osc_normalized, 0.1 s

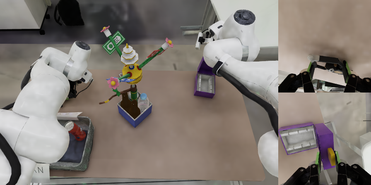R 677 -394 192, 31 -7 -95, 92 -22 32, 33. L 592 382 14, -20 46 -87, -87 -49 -5, 64. Camera 28 -5 952, 51 -2 -86, -2 -100 0

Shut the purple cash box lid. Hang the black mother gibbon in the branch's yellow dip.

[-0.070, 0.017, -0.010, -0.021, -0.079, -0.004, 0.25, 0.000, -0.003, 0.000, 0.000, 0.000, 0.000, 0.47]
